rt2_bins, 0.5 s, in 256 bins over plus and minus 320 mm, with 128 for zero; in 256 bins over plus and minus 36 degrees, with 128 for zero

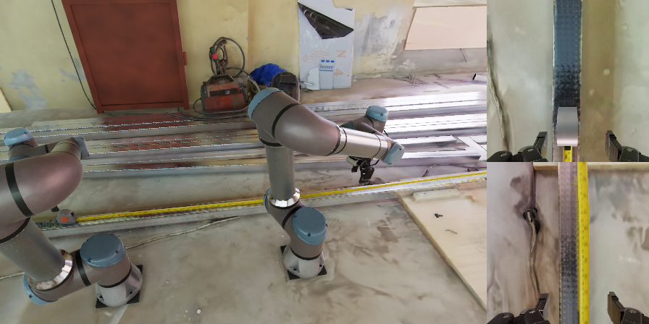R 264 -637 156, 1 -1 -100, -100 1 -1, 67. L 290 567 157, -1 -6 -100, 100 0 -1, 66. Camera -620 -10 1003, 77 -12 -62, -15 -99 0

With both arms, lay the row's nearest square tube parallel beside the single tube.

0 128 128 129 128 128 128 64 128 128 128 128 128 128 62
